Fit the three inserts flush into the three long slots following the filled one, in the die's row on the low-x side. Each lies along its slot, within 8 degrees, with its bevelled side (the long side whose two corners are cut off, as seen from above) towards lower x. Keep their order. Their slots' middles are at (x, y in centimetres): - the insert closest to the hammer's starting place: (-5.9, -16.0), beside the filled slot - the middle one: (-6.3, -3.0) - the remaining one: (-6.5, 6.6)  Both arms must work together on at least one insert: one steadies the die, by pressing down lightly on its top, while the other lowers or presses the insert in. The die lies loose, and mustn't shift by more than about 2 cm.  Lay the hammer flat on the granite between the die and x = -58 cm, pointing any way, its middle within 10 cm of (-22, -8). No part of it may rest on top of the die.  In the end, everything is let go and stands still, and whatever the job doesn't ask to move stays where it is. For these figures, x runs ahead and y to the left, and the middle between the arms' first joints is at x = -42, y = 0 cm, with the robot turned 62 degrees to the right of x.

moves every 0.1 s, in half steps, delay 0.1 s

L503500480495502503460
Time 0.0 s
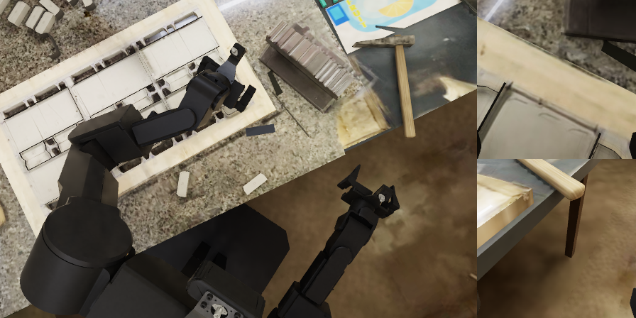C584 R593715264551539577583498445100e535710158 L498701326533582547582500443092e413685288

L511500459488506508460
L524498423481512515474
L536490397477516516494e545370628
L537482383478528522500
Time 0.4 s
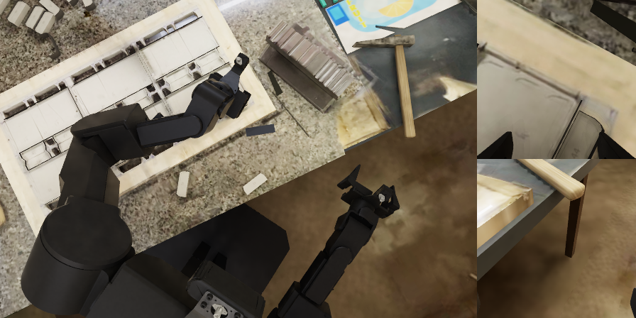C584 R593715264551539577583498445100e535710158 L502704311527591530581496441058e419676296

L520484384478526531500
L527492369474528532500e641378578
L537496360472530530500
L540492365475528526500
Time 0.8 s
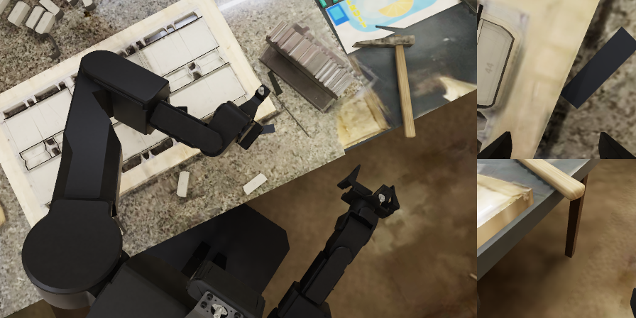C584 R593715264551539577583498445100e535710158 L504703288508599509573501432058e440652314

L536496366472524530500
L532494386477522524500
L533494406482518519500
L518504442489510516500
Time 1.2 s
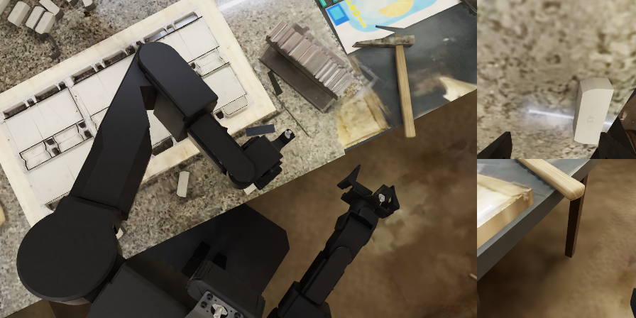C584 R593715264551539577583498445100e535710158 L510703263488599488563498422058e464647313

L515510474498504510500
L508514491
L507516495
L505520497
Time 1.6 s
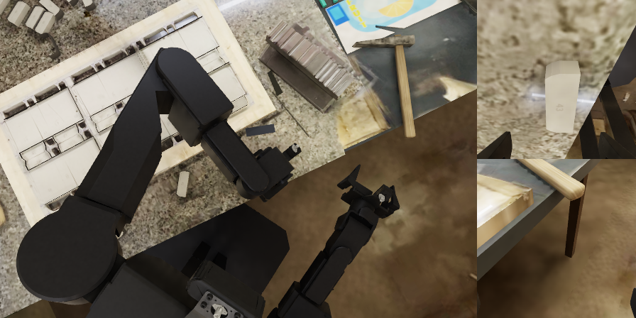C584 R593715264551539577583498445100e535710158 L511705261485598488562500421058e470648311

L501522494
L499518494
L501510496e504498499
L503504496e506494501
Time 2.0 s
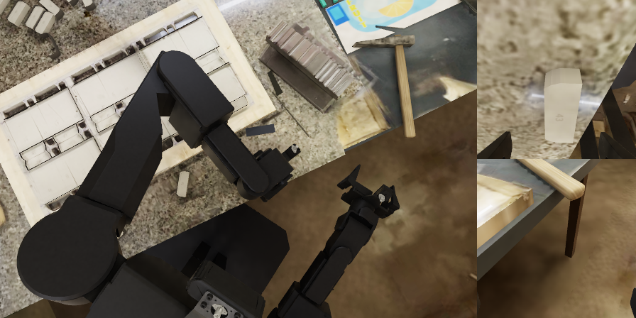C584 R593715264551539577583498445100e535710158 L510708260483598488562501422058e470649311

L506498499
L507498497
L507498497
L507498497
L507498497
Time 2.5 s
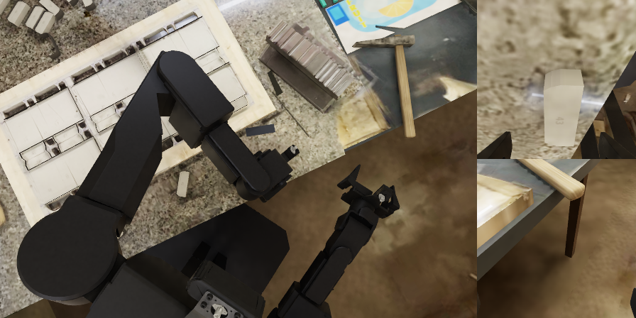C584 R593715264551539577583498445100e535710158 L510708260483598488562501422058e471649311

L504498501
L504498503
L502498502
L502498502
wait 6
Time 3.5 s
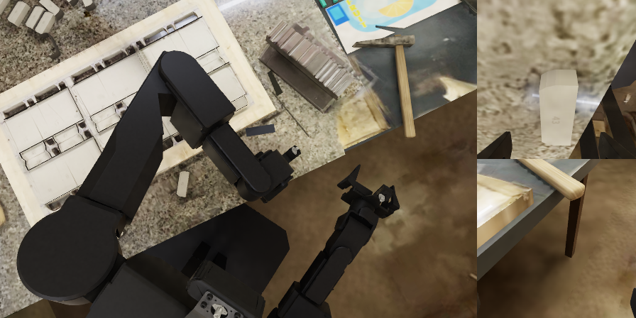C584 R593715264551539577583498445100e535710158 L511708260484598488562501421058e471649310

L500510500
L500520500500502500500
L498528498
L495532495
L491534494498500502500
L493530495e496506499
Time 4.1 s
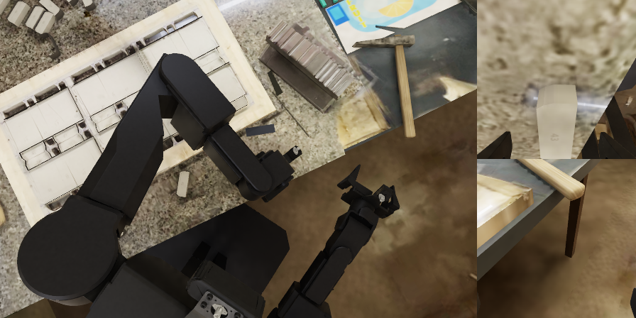C584 R593715264551539577583498445100e535710158 L512712260485598489560500420058e471651310

L492520497498500502460e500496502
L499504506502502500460
L501498506500500500469
L499500504500498500490
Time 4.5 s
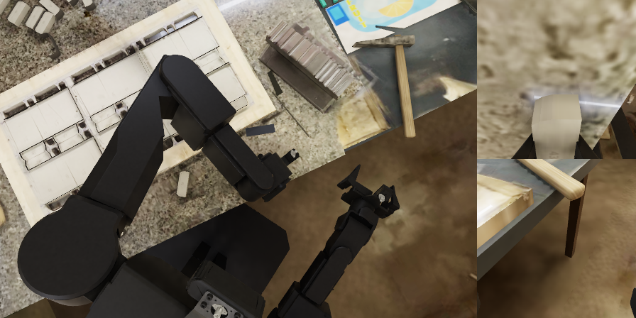C584 R593715264551539577583498445100e535710158 L511714259484598488560500420022e471651310

L498502502500498500491
L496502499500500500491
L496502499500500502491
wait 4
L498480500
L498458500
L496440510501522496490
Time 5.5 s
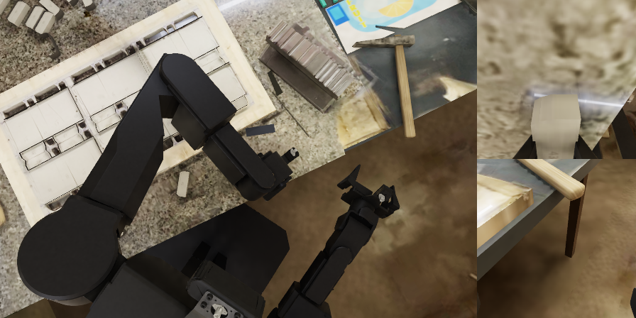C584 R593715264551539577583498445100e535710158 L511712261481598489562503421022e471647311

L486434510497544495490
L469456527500566498490
L457484539502580498490e477382524
R497482495500500500460 L449500548504584503490e477386516
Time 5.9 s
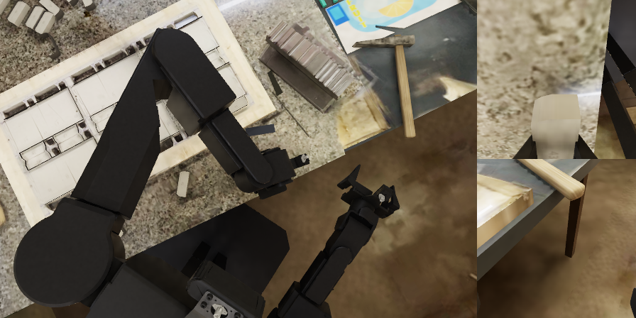C584 R593715264551539577583498445100e535710158 L509704263481598494520498402022e471630314

R495462493500500500460 L453494551504586501490
R486416489502500498460 L452498544502582502490
R480388486505500497460 L448502544501582504490
R444400519501478496460 L454498543502582502490
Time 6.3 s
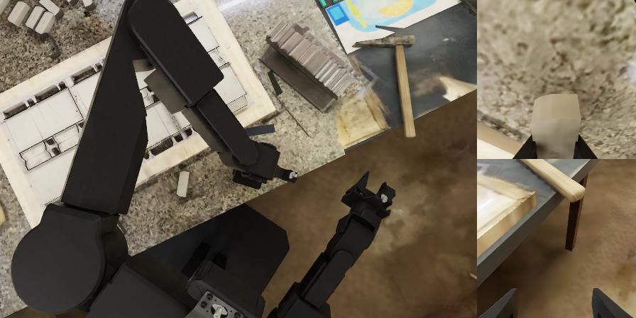C584 R590705262550542575584498445031e537710159 L502703272483598509454500411022e465614316

R412432552490458496469 L458498545502580500490e439484514
R393462575487448496490 L456500545502580502490e426504517
R395476577486448498500 L461504540496574501490
R393490577484448499500 L465506538498578502490
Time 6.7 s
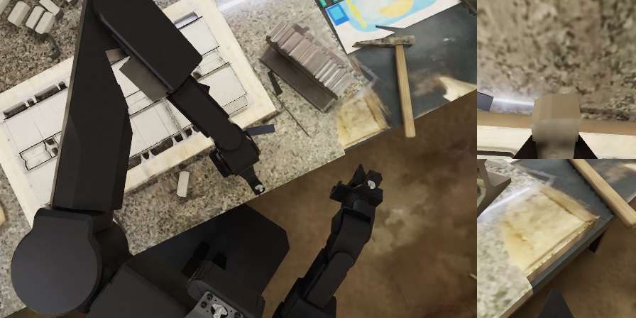C584 R570698273524551583597494475000e543710166 L494703280492598518410501457022e455609318

R395494579484450497500 L462500544502580502490e431508510
R395504577480450499500 L463496546502578500490e408526512
R393506579480450500500 L467504537494572497490
R392502583482450501500 L463506528496578501490
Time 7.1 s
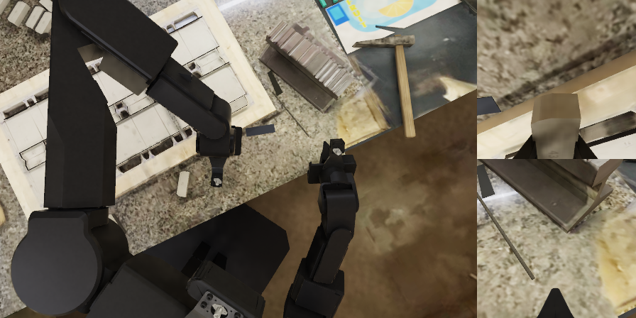C584 R546697289492563577598492517000e552706185 L488703293506597523404499529022e441609319

R388504582479450502500 L462498520494582499490e409514498
R393506577480452500500 L451500504491580503490e421472490
R397506575480452500500 L439502499493584507490
R421516559482462501500e535450591 L443500500496566510490
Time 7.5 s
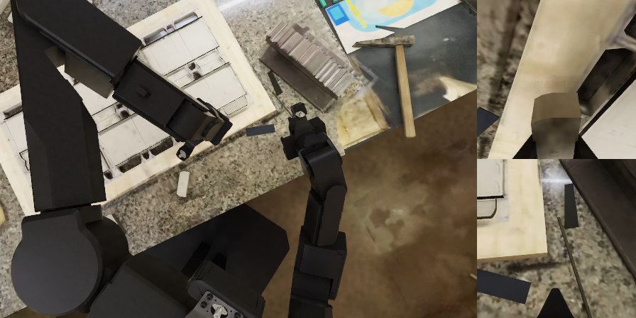C584 R527696302468571563588497547000e556701202 L484703298519597514435502576022e428609318

R445524547486472500500e539450570 L454502508499542508490
R473540524490486496500 L473514493494522501490e428538491
R491548517492498497500 L475520494494504501490
R492548509e510494502 L492516497
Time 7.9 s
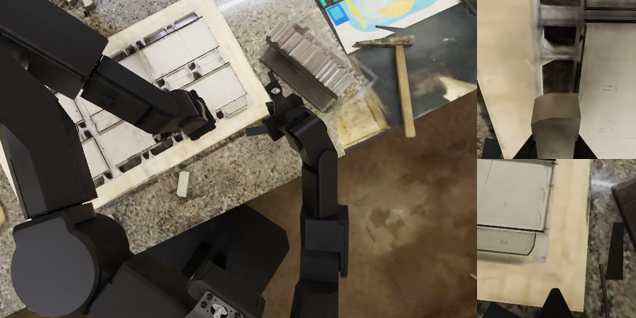C584 R519700309461573556582499557000e560695213 L478704299518598510452500588022e419606316

R489548506e512494500 L494516501
R495548503 L494518499e476542500
R507546505 L495520495e472550499
R504540501 L493520493494494499490
